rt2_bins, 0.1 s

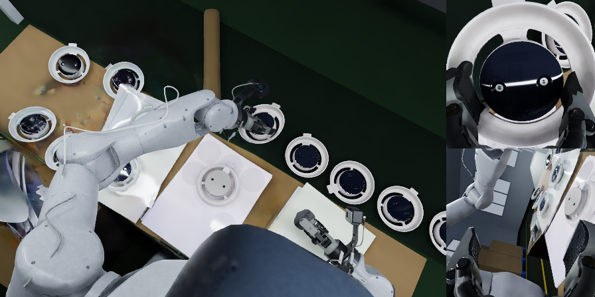R 346 -78 195, 21 97 8, 31 1 -95, 97. L 551 151 129, 48 -45 -75, -24 -89 39, 87. Camera 163 51 1064, 26 16 -95, 53 -85 0

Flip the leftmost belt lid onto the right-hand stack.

0 128 129 128 127 129 130 50 124 126 130 123 128 128 149
